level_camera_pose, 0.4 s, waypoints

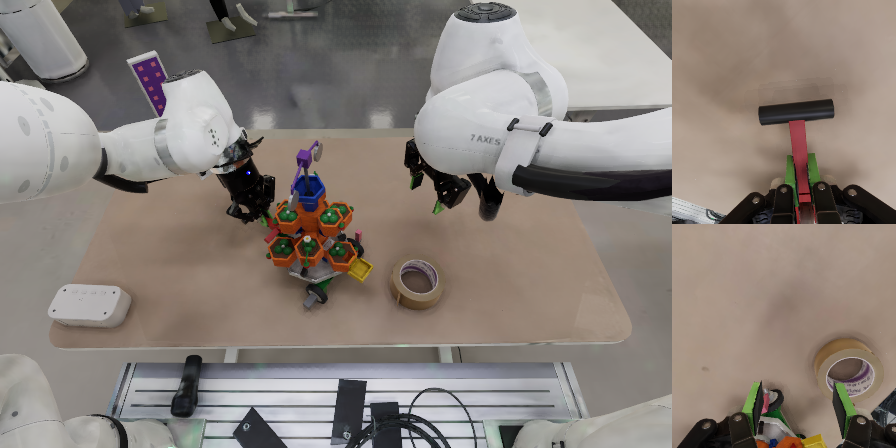R 167 546 432, 0 100 -1, 53 -1 -85, 67. L -174 666 465, 25 95 -19, 58 1 82, 12. Camera 721, -2 83 56, 100 2 0
R542637358500600499553499415067 L456667366525595481558501582012

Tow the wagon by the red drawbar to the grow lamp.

L420667377530595490527501596000
